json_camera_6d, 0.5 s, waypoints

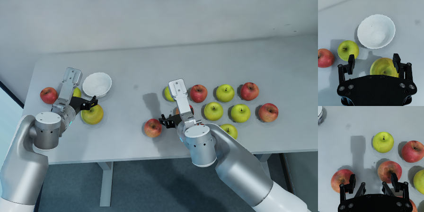R 52 27 883, -18 -27 95, 95 -30 10, 70. L -255 -31 919, 9 -38 92, 97 24 1, 71. Camera 874, -8 -51 -85
{"right": {"position": [0.052, 0.027, 0.883], "rotation": [-0.255, -0.916, -0.309, 0.950, -0.297, 0.097], "gripper": 0.070}, "left": {"position": [-0.255, -0.031, 0.919], "rotation": [0.220, -0.896, -0.386, 0.972, 0.236, 0.005], "gripper": 0.071}}

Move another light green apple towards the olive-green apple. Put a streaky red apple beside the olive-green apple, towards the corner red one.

{"right": {"position": [0.197, -0.046, 0.921], "rotation": [0.000, -0.967, -0.256, 0.994, 0.028, -0.105], "gripper": 0.071}, "left": {"position": [-0.078, 0.043, 0.888], "rotation": [0.145, -0.921, -0.362, 0.955, 0.227, -0.193], "gripper": 0.071}}
